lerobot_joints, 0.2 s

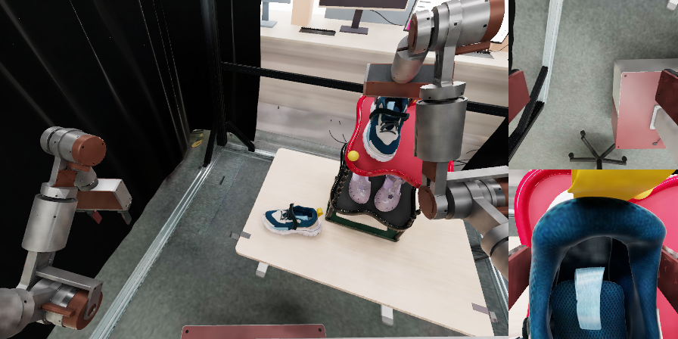R joints 165 -85 -101 -82 -13 120 13, 661 -392 478, 55 -38 -74, -41 -90 16, 76. L joints -115 -87 105 -108 -11 133 -19, 465 423 198, -3 2 -100, -2 -100 -2, 84. Torso joints 0. Base. Camera 60 -2 830, 69 -1 -72, -1 -100 0
{"right_j1.pos": 164.7, "right_j2.pos": -84.8, "right_j3.pos": -101.5, "right_j4.pos": -81.7, "right_j5.pos": -13.0, "right_j6.pos": 120.5, "right_j7.pos": 12.8, "right_grip.pos": 91, "left_j1.pos": -115.4, "left_j2.pos": -87.3, "left_j3.pos": 105.2, "left_j4.pos": -107.8, "left_j5.pos": -11.3, "left_j6.pos": 132.9, "left_j7.pos": -18.9, "left_grip.pos": 100, "t1.pos": 0.1, "forward.pos": 0.0, "left.pos": 0.0, "turn_left.pos": 0.0}

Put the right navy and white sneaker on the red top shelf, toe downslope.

{"right_j1.pos": 164.4, "right_j2.pos": -84.2, "right_j3.pos": -101.4, "right_j4.pos": -80.7, "right_j5.pos": -12.8, "right_j6.pos": 119.5, "right_j7.pos": 12.3, "right_grip.pos": 43, "left_j1.pos": -115.4, "left_j2.pos": -87.3, "left_j3.pos": 105.2, "left_j4.pos": -107.8, "left_j5.pos": -11.3, "left_j6.pos": 132.9, "left_j7.pos": -18.9, "left_grip.pos": 100, "t1.pos": 0.1, "forward.pos": 0.0, "left.pos": 0.0, "turn_left.pos": 0.0}
